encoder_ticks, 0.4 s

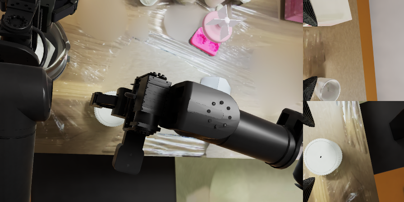R joints -17 -15 69 -105 73 -4 92, 196 54 67, 0 2 -100, 27 96 2, 94. L joints 12 10 1 -126 7 55 -7, 477 225 166, 79 -14 -59, -17 -99 1, 95. Camera 154 202 851, 8 -28 -96, -3 -96 28
1854,1873,2837,855,2874,2006,3099,94,2182,2164,2061,616,2125,2675,1974,95

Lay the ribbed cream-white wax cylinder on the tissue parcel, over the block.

1813,1896,2884,894,2854,2046,3090,94,2182,2164,2061,616,2125,2675,1974,95
